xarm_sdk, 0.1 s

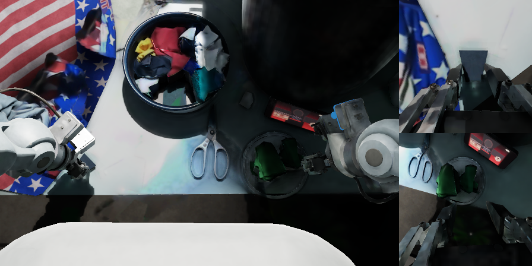R 325 -246 178, 17 15 -97, 32 -94 -9, 49. L 349 272 19, 10 -10 -99, -69 -73 0, 35. Camera 87 -10 1174, 29 0 -96, 1 -100 0
right.set_servo_cartesian([324.8, -245.7, 178.4, -174.7, -12.1, 17.7])
right.set_gripper_position(412)
left.set_servo_cartesian([349.1, 271.6, 19.1, 179.9, -7.9, -43.4])
left.set_gripper_position(296)

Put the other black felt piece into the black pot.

right.set_gripper_position(418)
left.set_servo_cartesian([351.0, 271.3, 63.5, 180.0, -8.2, -43.4])
left.set_gripper_position(0)
